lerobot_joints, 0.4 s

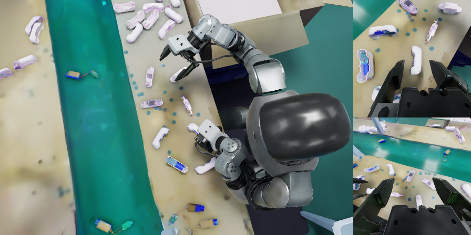R joints -9 -45 -48 -40 9 80 77, 238 -266 185, 73 37 -58, 41 -91 -6, 82. L joints -31 10 -41 -35 -99 80 85, 157 -59 65, 40 -51 -76, -76 -65 3, 54. Camera 266 48 864, -3 -21 -98, -99 16 0
{"right_j1.pos": -8.7, "right_j2.pos": -44.8, "right_j3.pos": -48.5, "right_j4.pos": -39.9, "right_j5.pos": 8.9, "right_j6.pos": 79.7, "right_j7.pos": 77.0, "right_grip.pos": 100, "left_j1.pos": -30.8, "left_j2.pos": 9.8, "left_j3.pos": -41.3, "left_j4.pos": -34.6, "left_j5.pos": -99.0, "left_j6.pos": 80.0, "left_j7.pos": 85.1, "left_grip.pos": 66}

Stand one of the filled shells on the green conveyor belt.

{"right_j1.pos": -11.8, "right_j2.pos": -44.6, "right_j3.pos": -42.0, "right_j4.pos": -35.2, "right_j5.pos": 11.2, "right_j6.pos": 77.0, "right_j7.pos": 78.9, "right_grip.pos": 60, "left_j1.pos": -30.0, "left_j2.pos": 10.8, "left_j3.pos": -46.8, "left_j4.pos": -32.0, "left_j5.pos": -75.1, "left_j6.pos": 78.0, "left_j7.pos": 63.2, "left_grip.pos": 65}
